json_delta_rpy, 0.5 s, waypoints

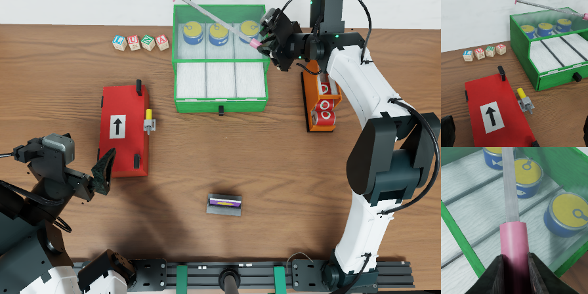R 555 -86 171, 46 64 -61, 85 -53 9, 19. L 247 279 260, 89 -29 -34, -30 -95 1, 94. Camera 72 39 785, 32 -2 -95, 0 -100 3

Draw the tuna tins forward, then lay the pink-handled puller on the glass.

{"right": {"position": {"x": 2.5, "y": 0.9, "z": 17.6}, "rotation": {"roll": 0.2, "pitch": -2.0, "yaw": 0.1}, "grip": 0.00}, "left": {"position": {"x": -0.1, "y": -0.1, "z": -0.2}}}
